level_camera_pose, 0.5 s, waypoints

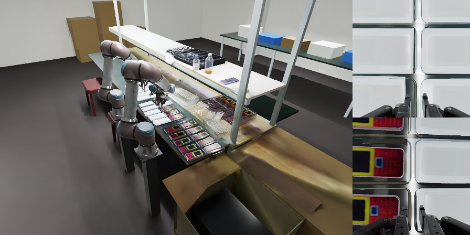R -154 1003 1699, 0 100 0, -87 0 -49, 20. L -378 1011 2142, 0 100 -1, -87 0 -50, 20. Camera 1048, 0 55 83, 100 0 0
R461751675500600500413500451020 L406753785500600499413500450020

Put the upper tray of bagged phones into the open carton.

R462753675500600500412500453020 L404754785500600500413500451019
